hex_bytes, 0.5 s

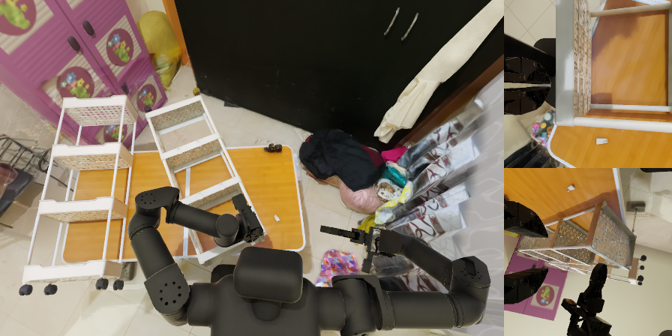R 307 1136 214, -93 26 27, -31 -94 -15, 46. L 13 1184 184, 4 99 -10, 91 1 42, 3. Camera 1427, 1 92 39, 100 -1 0

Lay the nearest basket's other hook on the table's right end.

8008008008008008008EF91B90B7C5791832802FEA
